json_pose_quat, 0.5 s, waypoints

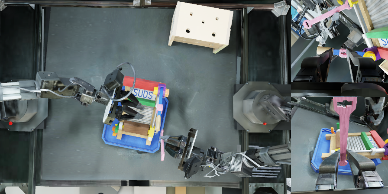R -120 -76 121, 28 93 -24, 91 -18 37, 11. L -19 0 198, -32 -92 -22, 73 -9 -68, 29. Camera -4 -1 859, 5 -2 -100, 1 -100 2
{"right": {"position": [-0.120, -0.076, 0.121], "rotation": [0.266, -0.529, -0.582, -0.558], "gripper": 0.011}, "left": {"position": [-0.019, 0.000, 0.198], "rotation": [0.145, 0.419, 0.660, -0.607], "gripper": 0.029}}

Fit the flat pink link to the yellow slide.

{"right": {"gripper": 0.000}, "left": {"position": [-0.010, -0.003, 0.181], "rotation": [0.157, 0.492, 0.633, -0.577]}}
